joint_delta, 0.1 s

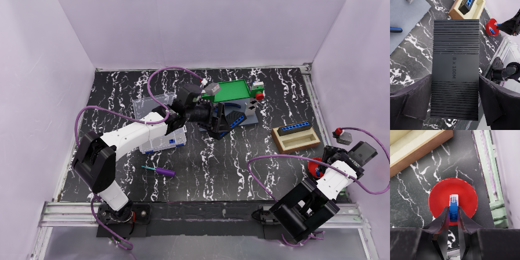R joints -54 57 31 -32 -22 -31, 169 -457 70, 59 -17 -79, -28 -96 0, 12. L joints -43 94 71 -11 24 -26, 278 -65 196, 28 -82 -50, -61 -55 57, 67. Camera -186 13 939, 51 2 -86, 1 -100 -2

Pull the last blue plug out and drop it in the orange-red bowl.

R500500500500500500516 L500500500500500500483
